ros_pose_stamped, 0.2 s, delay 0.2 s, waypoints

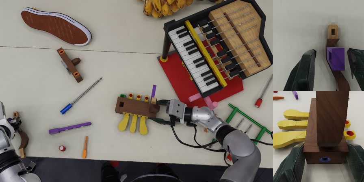R 309 -24 27, 19 92 -33, 98 -20 1, 50. L 276 449 38, 49 14 -86, 28 -96 0, 41. Camera 87 38 933, 31 0 -95, -2 -100 0
right_pose: {position: {x: 0.3094, y: -0.0243, z: 0.0274}, orientation: {x: -0.630, y: -0.518, z: -0.452, w: 0.362}}
right_gripper: {position: 0.0500}
left_pose: {position: {x: 0.2758, y: 0.4492, z: 0.0379}, orientation: {x: -0.954, y: -0.135, z: -0.264, w: 0.038}}
left_gripper: {position: 0.0407}

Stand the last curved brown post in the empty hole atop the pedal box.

right_pose: {position: {x: 0.3095, y: -0.0244, z: 0.0274}, orientation: {x: -0.632, y: -0.517, z: -0.450, w: 0.361}}
right_gripper: {position: 0.0064}
left_pose: {position: {x: 0.2762, y: 0.4481, z: 0.0337}, orientation: {x: -0.956, y: -0.127, z: -0.261, w: 0.041}}
left_gripper: {position: 0.0000}
